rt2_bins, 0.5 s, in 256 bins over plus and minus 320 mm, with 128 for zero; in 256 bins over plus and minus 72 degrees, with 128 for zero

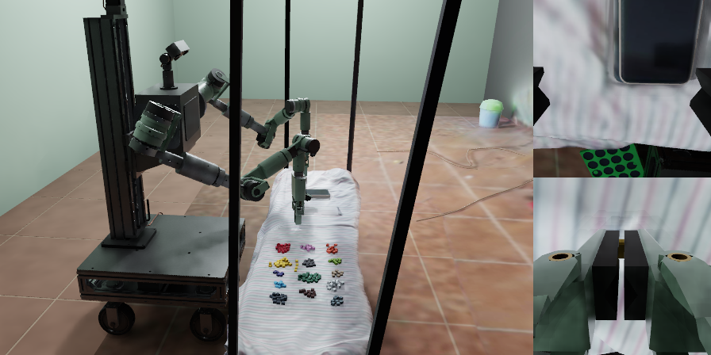R 456 -17 35, 1 0 -100, 26 -97 1, 3. L 467 378 98, 1 0 -100, 9 -100 0, 75. Camera 515 -1774 859, -10 93 -34, 99 11 0

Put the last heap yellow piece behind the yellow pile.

0 129 110 140 128 128 154 255 128 128 128 128 128 128 0
